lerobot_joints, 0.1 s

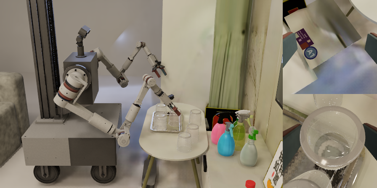R joints 145 -91 -99 -99 17 113 -1, 649 -151 114, 59 24 -77, 38 -93 0, 68. L joints -118 -54 79 -118 -66 106 14, 608 488 154, 51 -43 -74, -64 -77 1, 78. Torso joints 0. Base. Camera 436 -1885 867, 0 94 -34, 100 0 0
{"right_j1.pos": 144.6, "right_j2.pos": -91.4, "right_j3.pos": -99.0, "right_j4.pos": -98.8, "right_j5.pos": 16.7, "right_j6.pos": 112.9, "right_j7.pos": -1.4, "right_grip.pos": 87, "left_j1.pos": -117.9, "left_j2.pos": -53.9, "left_j3.pos": 79.0, "left_j4.pos": -117.5, "left_j5.pos": -66.5, "left_j6.pos": 105.9, "left_j7.pos": 14.5, "left_grip.pos": 100, "t1.pos": 0.0, "forward.pos": 0.0, "left.pos": 0.0, "turn_left.pos": 0.0}

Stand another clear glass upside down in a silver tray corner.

{"right_j1.pos": 144.3, "right_j2.pos": -91.4, "right_j3.pos": -99.0, "right_j4.pos": -99.5, "right_j5.pos": 16.7, "right_j6.pos": 112.9, "right_j7.pos": -1.2, "right_grip.pos": 36, "left_j1.pos": -117.9, "left_j2.pos": -53.9, "left_j3.pos": 79.0, "left_j4.pos": -117.5, "left_j5.pos": -66.5, "left_j6.pos": 105.9, "left_j7.pos": 14.5, "left_grip.pos": 100, "t1.pos": 0.0, "forward.pos": 0.0, "left.pos": 0.0, "turn_left.pos": 0.0}
